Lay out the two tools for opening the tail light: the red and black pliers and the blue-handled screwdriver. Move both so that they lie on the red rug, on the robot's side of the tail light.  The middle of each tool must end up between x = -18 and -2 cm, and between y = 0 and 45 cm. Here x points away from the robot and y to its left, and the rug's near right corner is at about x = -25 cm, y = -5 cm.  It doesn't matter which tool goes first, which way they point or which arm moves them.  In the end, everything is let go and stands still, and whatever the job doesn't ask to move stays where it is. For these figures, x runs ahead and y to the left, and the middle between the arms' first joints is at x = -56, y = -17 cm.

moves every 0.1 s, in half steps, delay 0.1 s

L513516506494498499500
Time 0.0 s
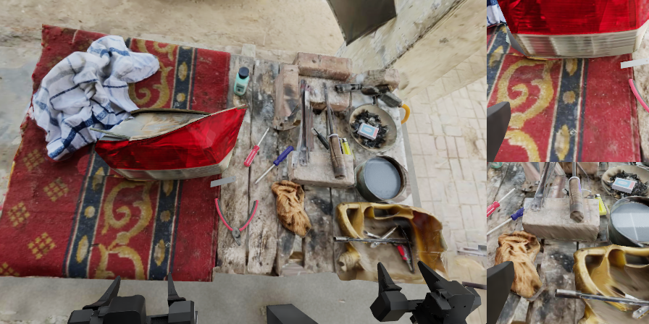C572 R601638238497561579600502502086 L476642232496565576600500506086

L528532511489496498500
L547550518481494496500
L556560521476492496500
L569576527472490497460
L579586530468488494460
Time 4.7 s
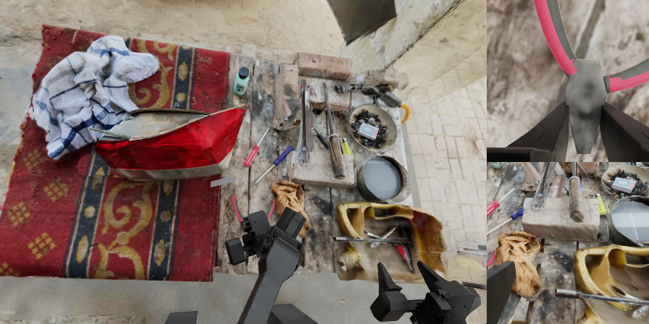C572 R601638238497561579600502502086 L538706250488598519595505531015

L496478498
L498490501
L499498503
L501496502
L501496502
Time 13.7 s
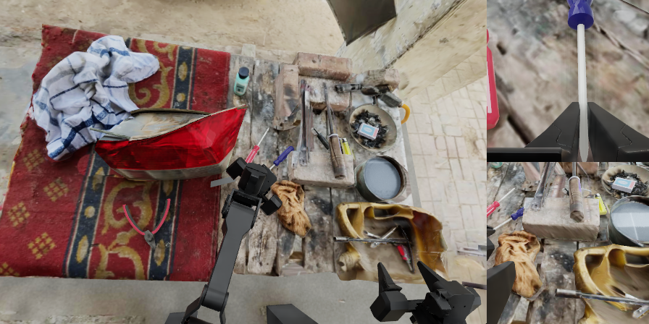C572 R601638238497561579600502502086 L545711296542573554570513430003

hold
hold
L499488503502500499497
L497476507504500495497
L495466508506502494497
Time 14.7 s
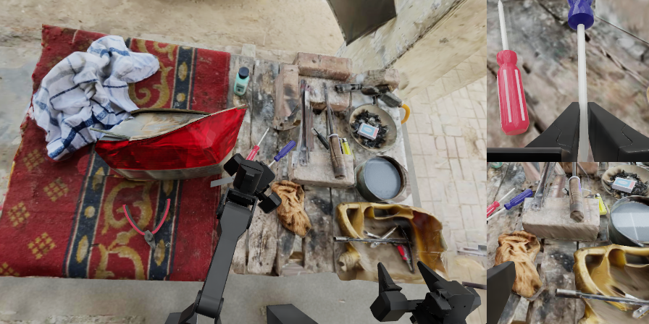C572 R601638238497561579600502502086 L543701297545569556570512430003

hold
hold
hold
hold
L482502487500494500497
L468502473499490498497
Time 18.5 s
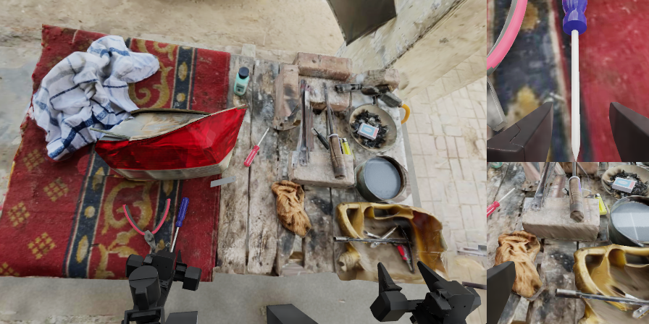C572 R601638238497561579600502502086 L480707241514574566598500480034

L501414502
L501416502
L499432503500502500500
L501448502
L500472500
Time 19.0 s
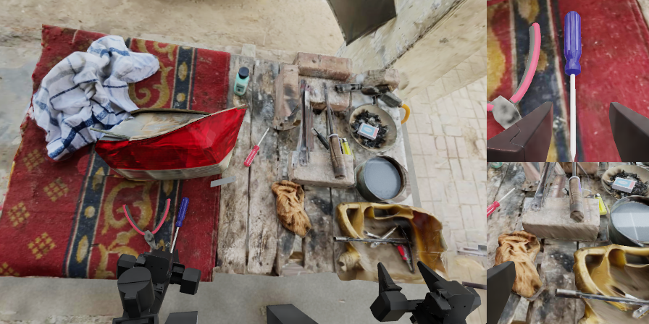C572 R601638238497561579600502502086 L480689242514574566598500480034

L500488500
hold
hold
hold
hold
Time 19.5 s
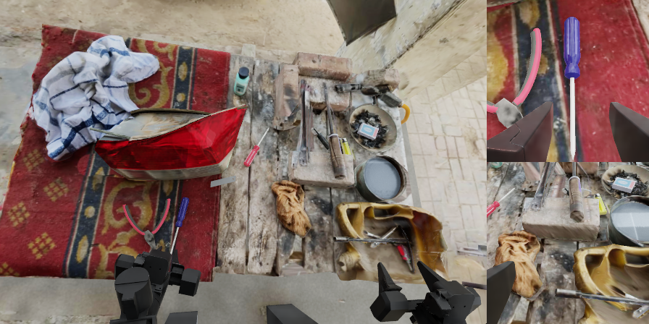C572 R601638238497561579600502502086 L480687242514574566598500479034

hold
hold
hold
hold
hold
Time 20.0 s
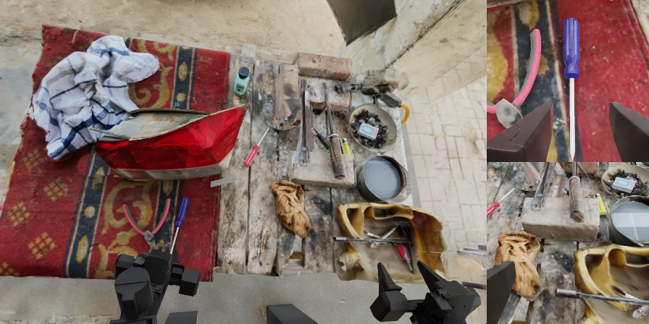C572 R601638238497561579600502502086 L480687242514574566598500479034

hold
hold
hold
hold
hold
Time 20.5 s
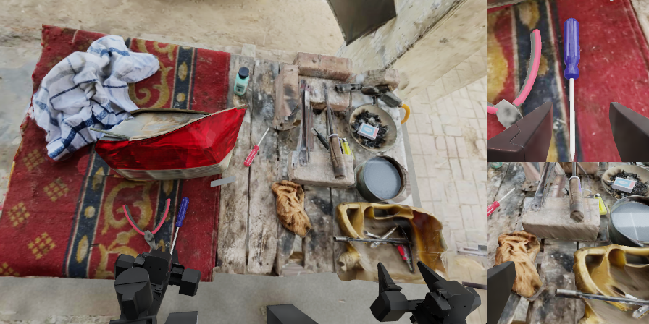C572 R601638238497561579600502502086 L480687242514574566598500479034

done
